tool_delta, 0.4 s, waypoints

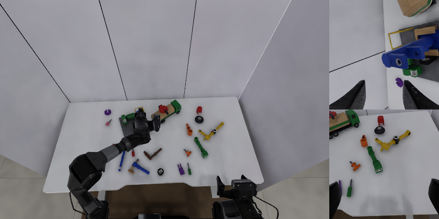R 276 824 199, -7 52 85, 100 5 5, 100. L -134 845 518, -19 61 77, -2 78 -62, 42. Camera 1071, 0 83 56, 100 1 0

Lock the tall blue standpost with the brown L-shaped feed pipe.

R500500500 L501499485496504467501
